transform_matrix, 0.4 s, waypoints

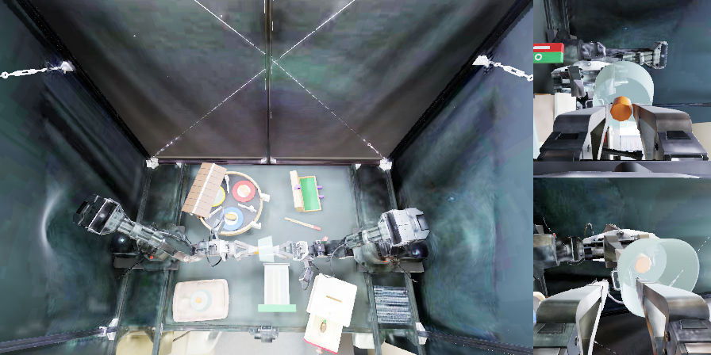R -52 -15 260, -10 96 25, 2 -25 97, 26. L -57 45 299, 9 -100 -1, -2 -1 100, 22. Camera -221 -1 1245, 42 1 -91, 1 -100 0
right matrix: -0.995 0.017 -0.095 -0.052 -0.096 -0.254 0.962 -0.015 -0.008 0.967 0.255 0.260; gripper: 0.026
left matrix: 0.996 -0.020 0.092 -0.057 0.092 -0.009 -0.996 0.045 0.020 1.000 -0.007 0.299; gripper: 0.022

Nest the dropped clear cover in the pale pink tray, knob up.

right matrix: -0.995 0.018 -0.095 -0.051 -0.097 -0.255 0.962 -0.029 -0.007 0.967 0.255 0.257; gripper: 0.027
left matrix: 0.996 -0.018 0.091 -0.057 0.090 -0.008 -0.996 0.045 0.019 1.000 -0.006 0.299; gripper: 0.007
